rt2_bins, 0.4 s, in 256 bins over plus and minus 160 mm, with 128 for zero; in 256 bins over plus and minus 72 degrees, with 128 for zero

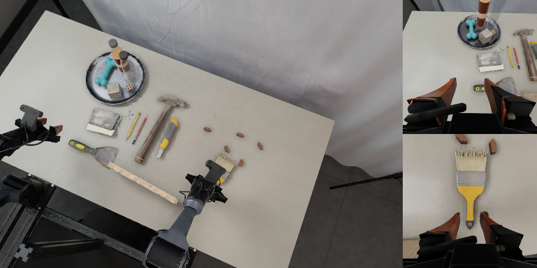R 266 -308 63, 14 -3 -99, -17 -99 0, 44. L 240 295 163, 60 -1 -80, 0 -100 0, 60. Camera 117 -346 1242, 27 12 -96, 40 -92 0

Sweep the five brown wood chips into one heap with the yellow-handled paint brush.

0 128 127 126 128 128 128 140 128 128 128 128 128 128 101
